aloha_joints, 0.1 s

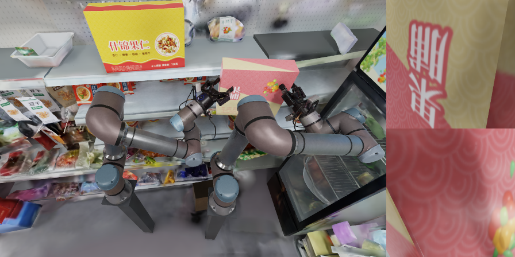R joints 9 -79 87 36 -38 -200, 380 -530 330, 70 56 44, -69 68 25, 88. L joints 9 -76 106 -232 -59 10, 364 -259 320, 63 -70 33, 75 66 -4, 88. Camera -369 -174 851, 64 6 -77, 10 -100 0
[0.160, -1.324, 1.853, -4.057, -1.025, 0.181, 1.00, 0.154, -1.382, 1.527, 0.624, -0.671, -3.496, 1.00]

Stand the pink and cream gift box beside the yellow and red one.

[0.135, -1.413, 1.758, -3.890, -0.966, 0.211, 1.00, 0.206, -1.387, 1.354, 0.818, -0.676, -3.514, 0.99]
